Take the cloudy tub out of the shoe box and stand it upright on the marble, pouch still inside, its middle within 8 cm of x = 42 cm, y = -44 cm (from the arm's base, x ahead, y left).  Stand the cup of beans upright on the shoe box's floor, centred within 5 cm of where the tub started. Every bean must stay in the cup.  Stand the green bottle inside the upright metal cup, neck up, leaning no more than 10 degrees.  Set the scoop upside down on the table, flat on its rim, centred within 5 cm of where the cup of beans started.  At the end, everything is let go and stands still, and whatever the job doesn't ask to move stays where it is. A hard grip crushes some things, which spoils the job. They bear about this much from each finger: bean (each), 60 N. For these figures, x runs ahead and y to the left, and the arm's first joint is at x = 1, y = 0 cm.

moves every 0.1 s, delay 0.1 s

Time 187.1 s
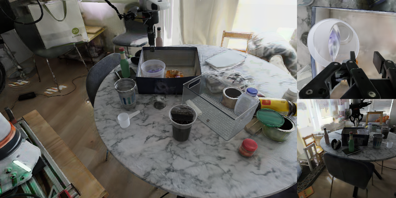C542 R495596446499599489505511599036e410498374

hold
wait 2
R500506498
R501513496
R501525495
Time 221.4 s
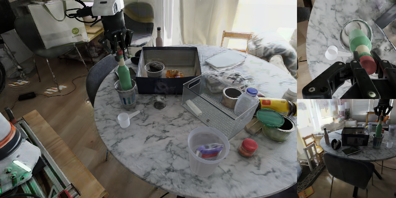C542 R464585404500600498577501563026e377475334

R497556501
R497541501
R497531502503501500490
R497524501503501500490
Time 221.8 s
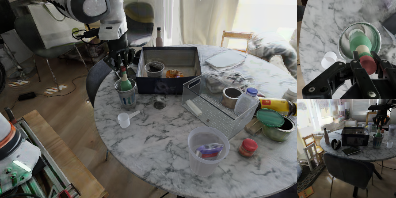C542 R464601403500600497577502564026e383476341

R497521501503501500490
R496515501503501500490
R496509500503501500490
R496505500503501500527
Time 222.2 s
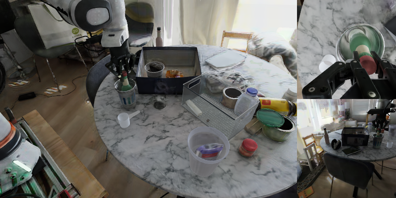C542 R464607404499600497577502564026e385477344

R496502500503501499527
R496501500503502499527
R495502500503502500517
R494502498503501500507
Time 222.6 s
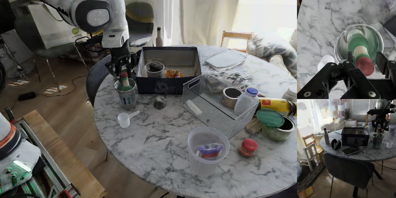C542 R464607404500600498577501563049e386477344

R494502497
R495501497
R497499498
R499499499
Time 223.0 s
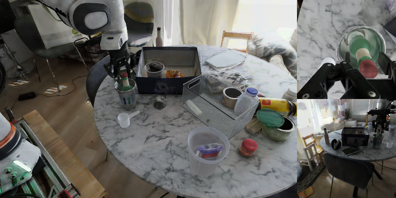C542 R463608404500600500578500563052e385476343

hold
hold
hold
hold
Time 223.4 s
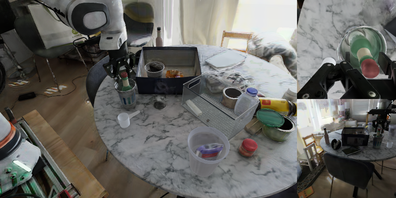C542 R463608404500600500578500563052e384476342

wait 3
R500491501
R500481501
R500461501
R499442500
R495441490502504512507
R492448480505507522507
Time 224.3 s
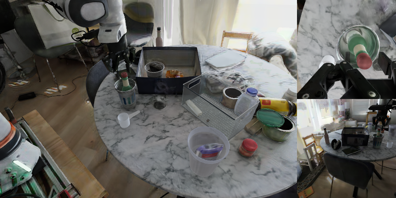C542 R463599404499600502578499563053e382475339

R491471471510510531509
R493492466513512535500
R494509466518515534508
R495519468520517533500
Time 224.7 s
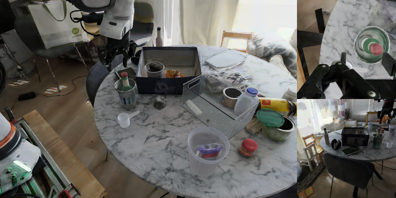C542 R459589396472595517583514555064e381475334

R495525469523520528506
R495527469525523524500
R494530469526526518500
R491531468527529514500
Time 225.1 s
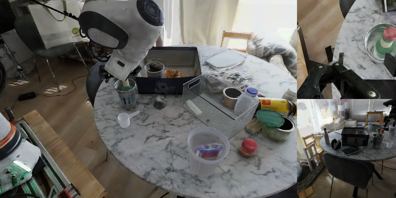C542 R458596386457576549588524541070e389477336

R490532468525532508500
R489532469524534504500
R489533469520535499500
R490535469517537495500
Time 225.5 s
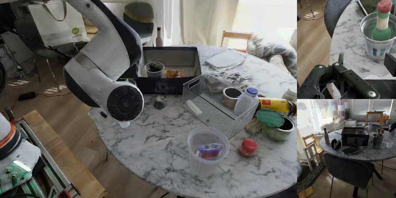C542 R456606377475555580597521516070e395478334

R491538469511538491500
R492541468506539489500
R492540470501536489500
R492538471499534490500
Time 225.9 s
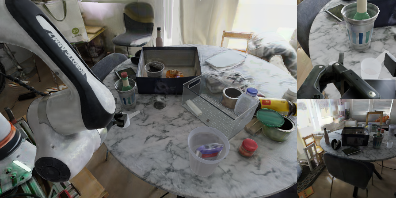C542 R455617368516544589597510478070e399479333

R493531476498526493500
R495525481498520495500
R498514489500511497500
R500506495501505499500
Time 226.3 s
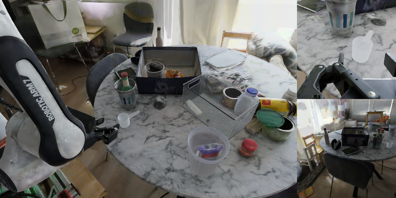C542 R453626361544543579587500451070e404481334

R501502499
R502499500
R502499501
R502499501
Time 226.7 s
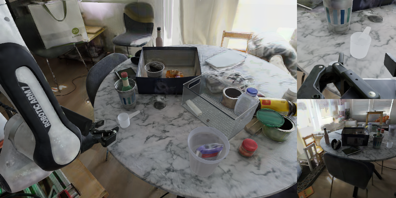C542 R452627360547543577586499449070e406482334

hold
hold
hold
hold
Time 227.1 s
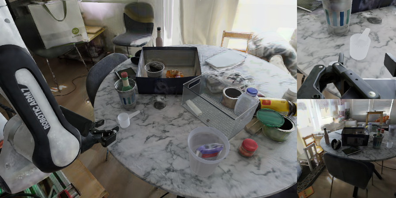C542 R452627360547542577586499448070e406483334

hold
hold
hold
hold
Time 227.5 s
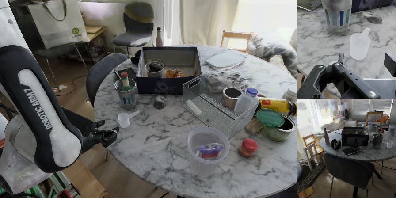C542 R453627360547542578586499449070e407483334

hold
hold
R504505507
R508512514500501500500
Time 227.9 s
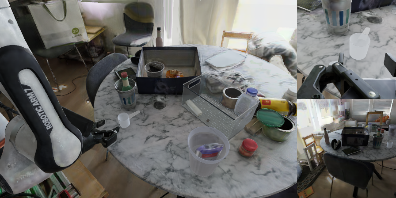C542 R453627360547542578586500448070e408483335

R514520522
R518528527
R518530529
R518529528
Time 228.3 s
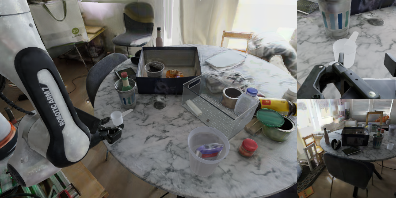C542 R457630366548541578585502447070e412486339

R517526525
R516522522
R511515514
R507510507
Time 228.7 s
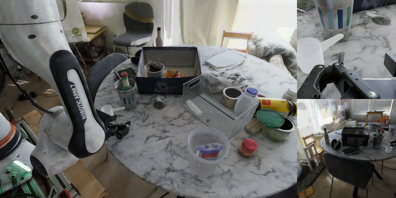C542 R461637374546541578586502449070e419492346

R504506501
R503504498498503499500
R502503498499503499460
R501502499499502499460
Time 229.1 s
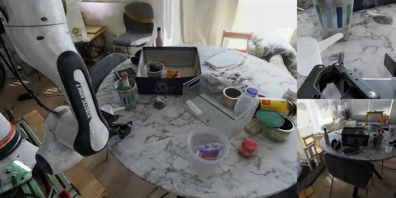C542 R463638375546542578586501448068e420493348

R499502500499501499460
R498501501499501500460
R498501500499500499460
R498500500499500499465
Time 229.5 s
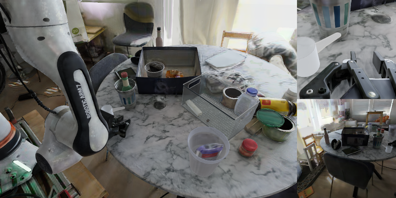C542 R463639376548542577585501447030e421494348

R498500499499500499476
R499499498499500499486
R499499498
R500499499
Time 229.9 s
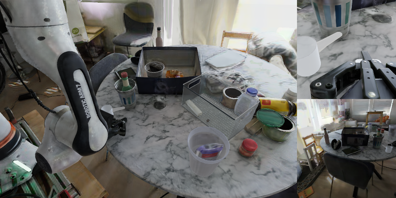C542 R463639376548542577585501447000e421494349

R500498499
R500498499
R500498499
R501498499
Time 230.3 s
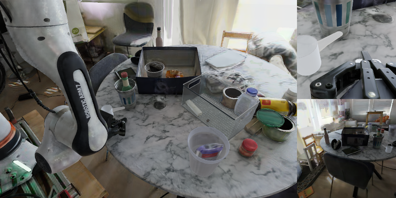C542 R463639375548542577585500447000e420494349

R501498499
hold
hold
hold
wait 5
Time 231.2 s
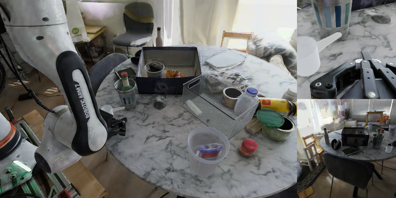C542 R463638375548542577585500447000e420493348

hold
R499498500498494500500
R498495500497488499500
R497490500493476497500
R498485500490467495500
R499482500487459493500
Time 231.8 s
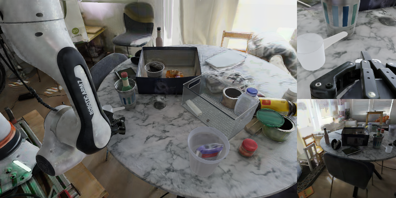C542 R461637375538544581591497459000e418491347

R499479500485454491500
R498479501483452489514
R497480502482451488507
R495481503481451485510
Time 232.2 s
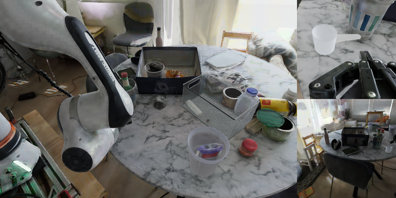C542 R459630374504554584598483506008e411486344

R494482503480451482500
R492482504481452479512
R491482504482452477507
R489482505483451474513
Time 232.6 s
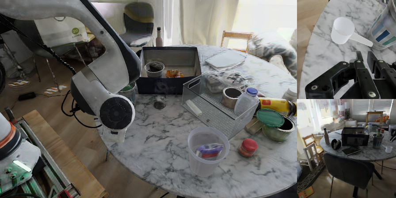C542 R457625375477572566578473557019e401481342

R487483506484450472508
R483484507486449472513
R480484507487449472507
R478485507488448472513
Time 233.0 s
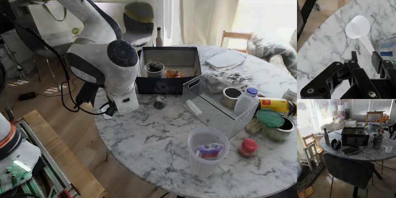C542 R455620376473589538530471591034e390477337

R477486507488447473508
R476488508488446475515
R475490508487445476509
R475492508485444478515
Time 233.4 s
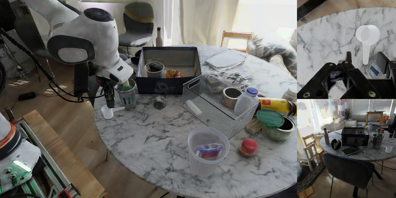C542 R450615379486598513472484595051e378475330

R475494507483444480509
R476496506481444483514
R478498505478444485508
R480501504475445487506
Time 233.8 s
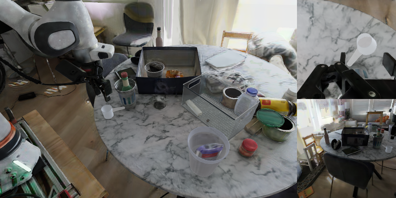C542 R443613383507600493424510564068e369474326

R482503504472446488500
R483505502468448490500
R484506501464449490500
R485509503462451490500
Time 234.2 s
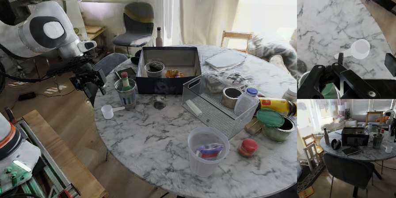C542 R436614386529593478406532510072e366474329

R486512505460452490500
R488515507459454489500
R490517509458455489500
R493520512459456487500
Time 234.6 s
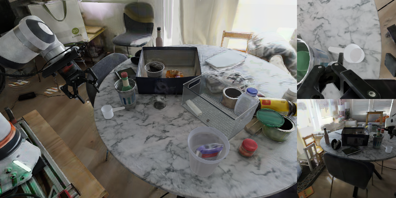C542 R431616385554577467420536452072e367475336

R494524515459457487500
R494527516462460487500
R493529517465462487500
R493526516472469489500
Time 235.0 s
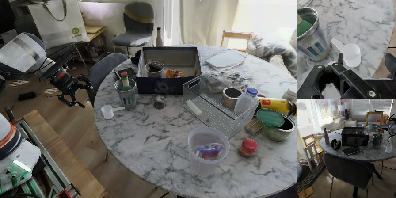C542 R429620386578555471454518413072e373477351

R494523515479476491500
R496517514487485495500
R498511514493492497500
R499506513497496497500
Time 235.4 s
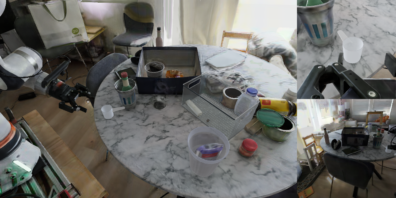C542 R427626386587545480476502403072e379482365

R499503513498497497500
R499502512498498498500
R498503511498498498500
R498504509
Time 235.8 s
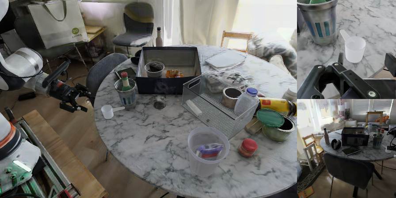C542 R427626388588543480478501402072e380483367

R499504505
R500503502
hold
hold
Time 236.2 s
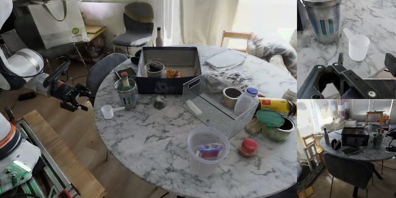C542 R427627390589542481479500402072e381484370

R501498499
R501498499
R501498499
R501498499
R501498499
R501498499
R501498499
R501498499
R508505497
R515511496
R524520493
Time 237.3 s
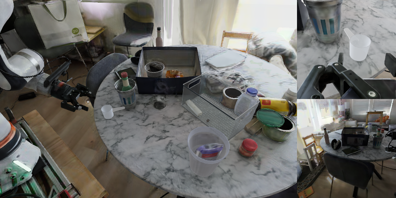C542 R428627390589542481480500402072e382485370

R530529489
R530533488
R530533489
R526531492501502502500
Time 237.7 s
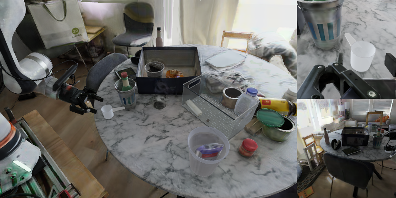C542 R437631388590540482481500402072e388487373

R524528494501502502500
R514523496501502502500
R506518497501502502500
R500515499501502502500
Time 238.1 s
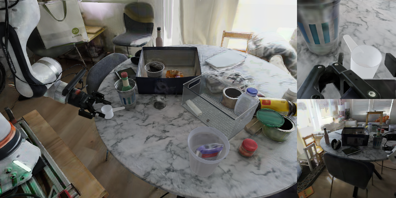C542 R444635386590540482480499402072e393491376

R498512500
R498511499501501502460
R498511499501501502460
R498510499501501502460
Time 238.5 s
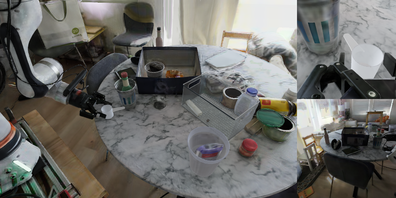C542 R445636386589541481480500402063e394492376

R499508499501501502460
R500506500501501501460
R499505500500500502460
R498506499500500502460
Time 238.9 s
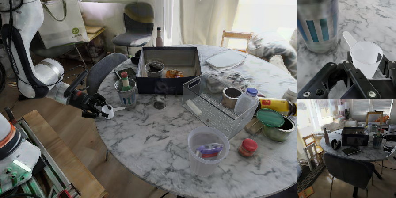C542 R445637386589541481479500402046e395492377

R498505499500500502460
R498505499
R497505499
R497505499
R497505499
R497505499
R497505499
R497505499
R497505499
R497505499
R497505499
R497505499
R497505499
R497505499
R497505499
R497505499
R497505499
R497505499
R499496497
R502488494
R514478478506503504490
R527469463512506506490
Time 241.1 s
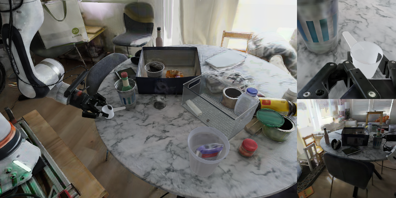C542 R445637386589542481479501402046e395491375

R539462451528515503490
R546455446541524499490
R546454451550530495490
R544456458554533493490
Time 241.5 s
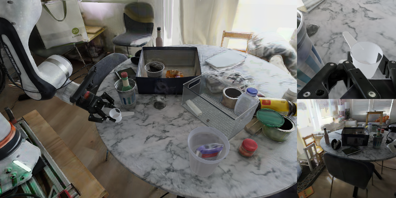C542 R458633374583551480462526411046e395484361

R544460465555535492490
R545464469554537491490
R549469473554538491490
R553472478553539491490
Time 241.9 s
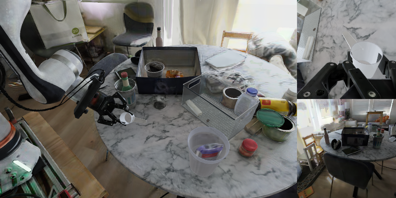C542 R472625362579558479439567458046e391478347

R556476482553540491490
R559480484552541492490
R560484488551542492490
R561490491550543492490
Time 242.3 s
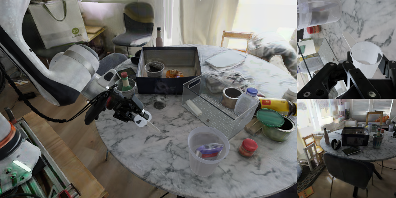C542 R487620355575563479442577526046e393478342

R561496495548544492490
R562501498548545493490
R561506502547546493490
R561509505547547492490
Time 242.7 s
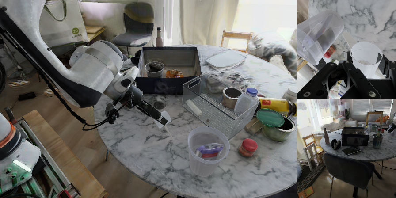C542 R504618351570568479473552581046e401481342

R561513510543543491490
R562517514539539490490
R554517517528528492490
R546516519519519495490
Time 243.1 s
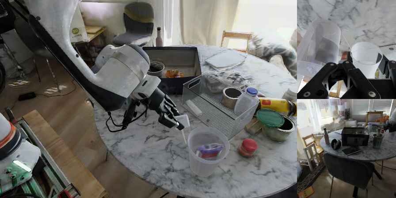C542 R521621350567571479517514598046e413487344

R530510517511510497490
R519503514506505498490
R510498511503503499490
R506494509
